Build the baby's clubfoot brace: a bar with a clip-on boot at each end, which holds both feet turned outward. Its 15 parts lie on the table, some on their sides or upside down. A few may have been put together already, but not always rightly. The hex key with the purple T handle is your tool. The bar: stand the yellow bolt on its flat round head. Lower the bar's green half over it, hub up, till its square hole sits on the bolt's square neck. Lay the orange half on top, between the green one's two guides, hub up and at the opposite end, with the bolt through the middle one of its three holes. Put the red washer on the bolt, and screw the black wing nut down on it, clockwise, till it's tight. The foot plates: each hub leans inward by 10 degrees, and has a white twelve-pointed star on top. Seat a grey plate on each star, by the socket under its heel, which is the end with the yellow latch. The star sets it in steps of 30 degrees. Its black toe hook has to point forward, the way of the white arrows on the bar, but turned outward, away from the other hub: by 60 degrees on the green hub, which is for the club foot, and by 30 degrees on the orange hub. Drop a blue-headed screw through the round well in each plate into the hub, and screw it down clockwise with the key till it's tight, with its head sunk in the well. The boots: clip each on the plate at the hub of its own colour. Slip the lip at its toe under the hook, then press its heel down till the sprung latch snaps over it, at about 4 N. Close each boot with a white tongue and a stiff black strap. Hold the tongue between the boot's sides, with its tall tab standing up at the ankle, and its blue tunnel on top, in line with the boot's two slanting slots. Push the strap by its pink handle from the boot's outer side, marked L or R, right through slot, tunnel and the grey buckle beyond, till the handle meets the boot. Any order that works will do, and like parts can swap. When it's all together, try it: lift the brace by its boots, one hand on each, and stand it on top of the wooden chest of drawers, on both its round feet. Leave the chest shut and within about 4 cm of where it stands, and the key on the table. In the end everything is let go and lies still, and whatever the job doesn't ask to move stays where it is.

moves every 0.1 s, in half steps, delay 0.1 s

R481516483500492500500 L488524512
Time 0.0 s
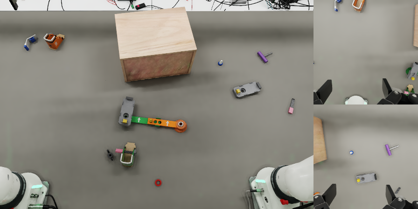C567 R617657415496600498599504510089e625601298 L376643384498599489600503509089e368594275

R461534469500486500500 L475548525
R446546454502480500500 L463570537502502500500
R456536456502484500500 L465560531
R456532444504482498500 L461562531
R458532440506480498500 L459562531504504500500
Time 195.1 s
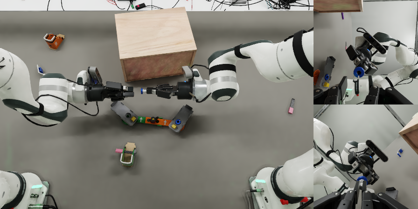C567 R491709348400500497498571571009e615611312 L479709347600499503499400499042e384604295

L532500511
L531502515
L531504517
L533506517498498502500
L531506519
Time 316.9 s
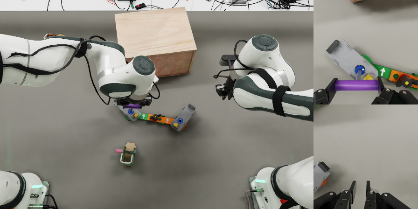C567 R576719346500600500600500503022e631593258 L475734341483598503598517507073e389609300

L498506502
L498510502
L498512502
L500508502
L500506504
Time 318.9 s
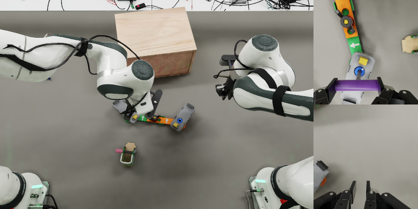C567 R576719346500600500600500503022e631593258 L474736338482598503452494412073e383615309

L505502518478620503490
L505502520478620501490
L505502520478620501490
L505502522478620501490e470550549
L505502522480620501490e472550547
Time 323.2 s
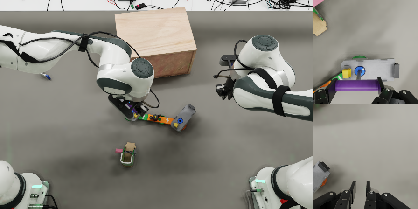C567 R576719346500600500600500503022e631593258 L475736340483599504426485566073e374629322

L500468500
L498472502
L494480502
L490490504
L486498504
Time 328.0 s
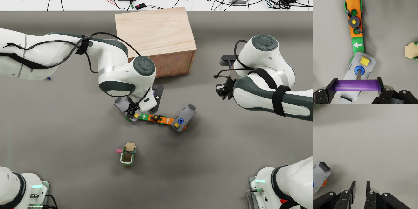C567 R576719346500600500600500503022e631593258 L475734340483598503477499403072e384614308

L504496498
L504498496
L504500496
L504500498
L504500498
L504500498
L504500498
L504500498
L504500498
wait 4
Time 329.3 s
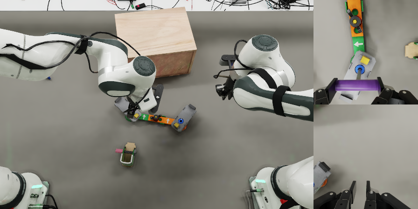C567 R576719346500600500600500503022e631593258 L476734339483598503477499403072e384613307

L502504500
L500504500
L500506500
L500506500
L500508500
L500508500
L500510502
L500510502
L500510502
L500510504
L500512504
L498512506
L500510506
L500510506
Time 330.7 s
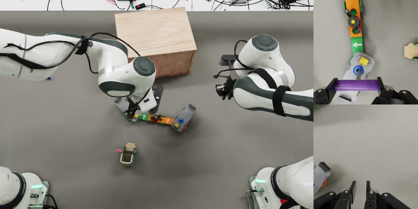C567 R576719346500600500600500503022e631593258 L476735339483599502477498403073e384614308

L500510506
L500510506
L500510506
L500510506
L500510506
L500510506
L498510504
L498510504
L498510504
L500506500
L504496498
L502492498
L502492498
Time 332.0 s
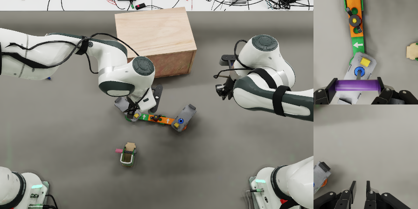C567 R576719346500600500600500503022e631593258 L476737340483599502477498403073e384615309

L500492498
L500492498
L500492498
L498492498
L498494500
L496494500
L496494502
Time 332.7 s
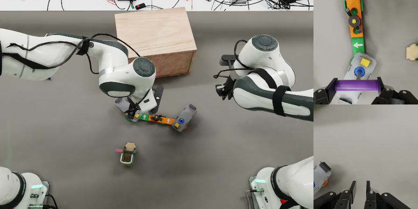C567 R576719346500600500600500503022e631593258 L476736340483599502477498403073e384615309

L496494502
L496498502
L496502502
L496506500
L496510500
L496510500
L498508500
L498508500494538502490
L498508500488576504490
L498508498482604505490
L498508500478616505490
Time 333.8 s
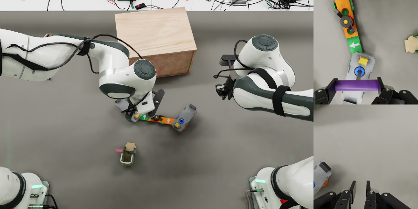C567 R576719346500600500600500503022e631593258 L476736339482598505450495413073e384616309

L498508500474620503490
L496510502472620503490
L496510502470622503490
L498510502470622505490
L498510502472622505490e477536537
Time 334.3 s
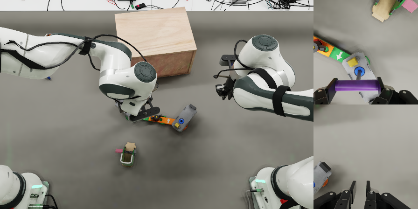C567 R576719346500600500600500503022e631593258 L476736339482598506404484476073e381619313

L500508502472622505490e479538535
L500508502476600503490
L500506502478580501490
L500506502482564501490
L500506502482558501490
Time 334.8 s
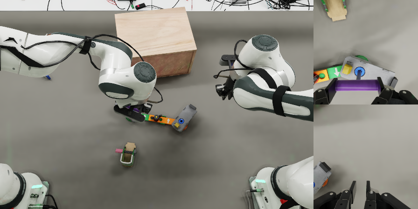C567 R576719346500600500600500503022e631593258 L475737339482598506410481538073e379622316

L500506502486540500490
L502506502488526500490
L502506500490514500490
L500506500492510500490
L500506500492508500490
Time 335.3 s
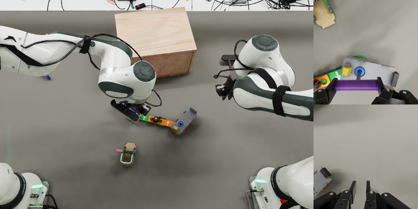C567 R576719346500600500600500503022e631593258 L475737339482598506417482552073e378623318

L500506500492506500490
L502506500492504498490
L502506500494502498490
L502506498
L502506498
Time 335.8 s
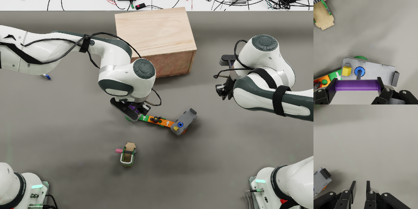C567 R576719346500600500600500503022e631593258 L475737340483598503418484555073e377625319

L502506496
L502506496
L502506496
L500504498502484500490
L500500498506468498490
L502494498506468498490
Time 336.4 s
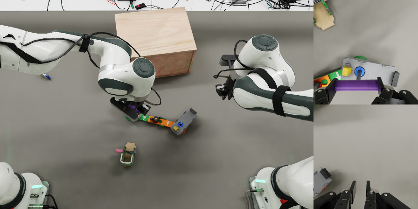C567 R576719346500600500600500503022e631593258 L475737340483598503416484551073e376625320

L502488498504478498490
L502482498502486500490
L504474498502490500490
L506464496502492500490
L508454496502492500490
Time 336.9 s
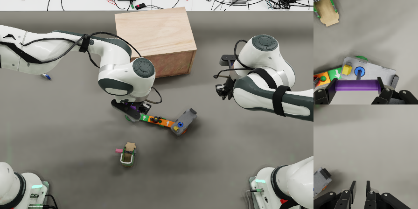C567 R576719346500600500600500503022e631593258 L475736340483599503413484546073e376625320

L506440498502488500490
L500430498502486500490
L482424501502474496490
L464424505502464496490
L440428510502454494490
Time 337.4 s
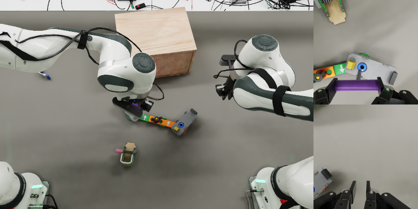C567 R576719346500600500600500503022e631593258 L478729341487599502409488540073e373624319

L424436511502446494490
L414452511502442492490
L412466509504442492490
L410478507502440494490
L410486505502440496490
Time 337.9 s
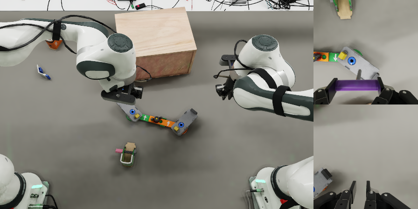C567 R576719346500600500600500503022e631593258 L466721346496600497401497510073e359619315

R475504485502500500540 L418492503500446498490
R447508468502502500540 L426494501500450498490
R424510455502502500540 L434496500500454500490e478442429
R437510464502502500538 L452496494500466502490e498444438
R433512466502502500526 L454498496500466504490
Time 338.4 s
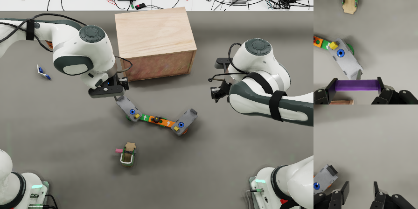C567 R568719341501600500600499503059e631593258 L455721349504600494401503484073e347616309

R431514468502504502514 L454498498500462504490
R417516463502506502500 L448500502500458504490
R433516472 L456500500502466506490
R429516471 L454506500500466506490
R425518469 L456512498498462504490
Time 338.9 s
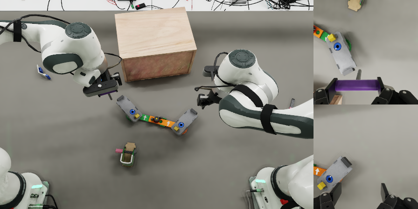C567 R557719334501600502600499502074e628593258 L449721351508599493406505468073e341615306

R413518463500504502500 L454514500496458504490
R429516471 L460512499498466504490
R425518469500504502500 L460518501498466504490
R421518467 L462522499496464504490
R411518463500506502500 L462528499494458504490
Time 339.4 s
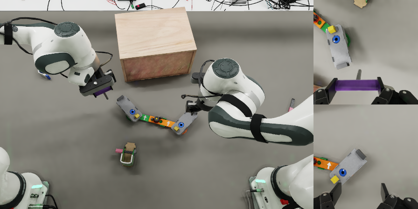C567 R545720327501600503600499500074e625593260 L444723352513599491413507452073e337615304

R429516471 L466526499496466506490
R427516471 L466532501496464506490
R425518469502504502500 L468536501494462506490
R415518465 L466542503492458504490
R433518474 L470534503494466506490
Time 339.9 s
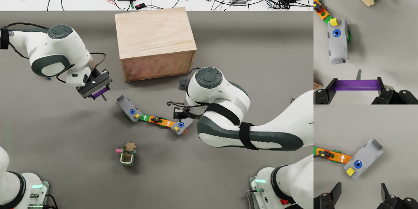C567 R533721319500600502600500497074e620594263 L441728352517598489422507437073e335616303

R429518473 L468536503494464506490
R425518473502502500500 L470538503494462506490
R413518467504504500500 L468542503492458506490
R431518476 L472534503494466506490
R427518471 L472532505494468506490
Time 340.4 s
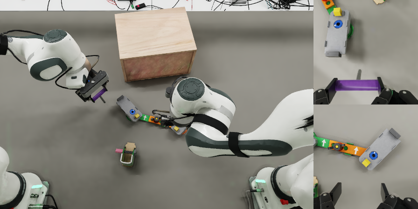C567 R520722312500600504600500496074e614595268 L438735353522597487434505425073e334617304

R423518469 L472532509494468506490
R413518465502502500500 L470536509494466506490
R431518472 L476528507494472508490
R427518469 L472524509496476508490
R425518467500502498500 L467520515498480508490
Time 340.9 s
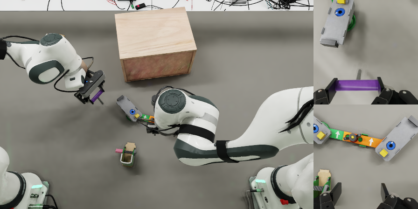C567 R508723305499600504600501495074e608597273 L434741354524596486443502418073e333618305

R415516461 L461522521498480506490
R433516470 L467516517498482506490
R429516467502502498500 L463514521500486508490
R425518467 L459512525502488510490
R415516461502504498500 L453514530504490512490
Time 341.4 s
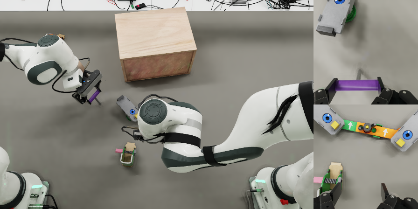C567 R496724299499600505600501493074e600600277 L429745356524596486447500415073e332619305

R433516470 L459510529504492510490
R429518469 L455510530508494514490
R425522469502502498500 L449514532509494518490
R417524465 L439520536511494522490
R413540461502504498500 L431528540515494527490
